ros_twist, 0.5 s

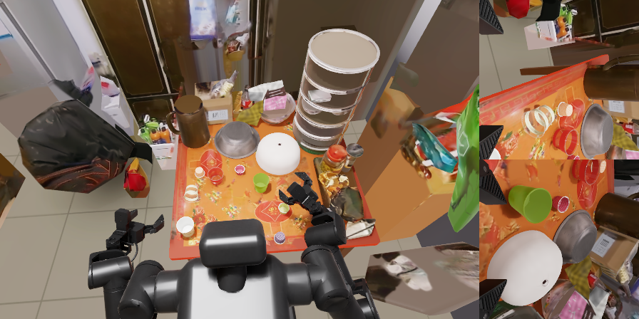R 464 -252 156, 80 29 -53, 54 -72 42, 94. L 373 338 135, 78 -22 -58, -27 -96 1, 108. Camera -142 -22 1224, 57 -2 -82, -6 -100 -2

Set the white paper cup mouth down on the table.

right_twist: {linear: {x: -0.061, y: 0.169, z: -0.015}, angular: {x: -0.80, y: -0.37, z: 0.71}}
right_gripper: {position: 0.094}
left_twist: {linear: {x: 0.000, y: 0.000, z: 0.000}, angular: {x: 0.00, y: 0.00, z: 0.00}}
left_gripper: {position: 0.108}
